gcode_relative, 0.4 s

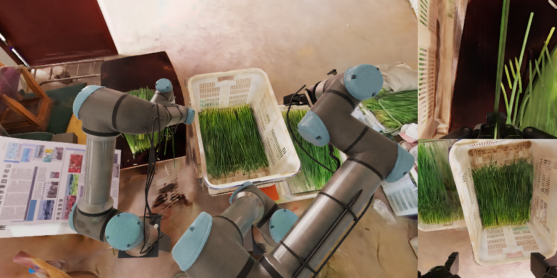R 377 -326 606, 47 3 -88, -1 100 3, 88. L 642 188 88, 1 0 -100, -17 99 0, 8. Camera -97 8 1248, 47 -3 -88, -2 -100 2

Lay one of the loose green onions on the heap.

T2 G91 G1 X0.8 Y1.2 Z0.8
